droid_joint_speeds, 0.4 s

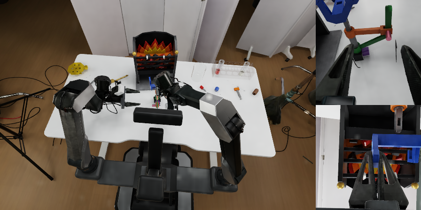R joints 50 118 -87 17 -25 -155, 365 -13 179, 74 19 -64, -25 97 -1, 7. L joints -10 117 -30 -56 -68 35, 310 122 136, 16 -97 -19, -98 -13 -14, 60. Camera -163 -15 902, 50 3 -87, 8 -100 1

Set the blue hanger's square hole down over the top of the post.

[0.01, 0.02, 0.05, -0.09, -0.04, 0.02, 1.00, 0.00, 0.00, 0.00, 0.00, 0.00, 0.00, 0.36]
